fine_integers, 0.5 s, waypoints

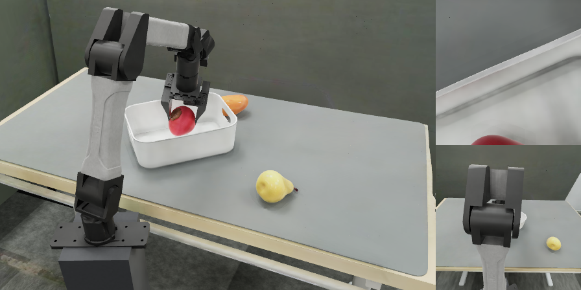R 364 -152 68, 33 12 -94, -7 -99 -15, 66. Camera -660 -248 666, 83 0 -56, 0 -100 -1
36366,-15197,6802,-29608,1412,-4986,6634

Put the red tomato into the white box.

36399,-15121,5046,-29651,1082,-4991,2559
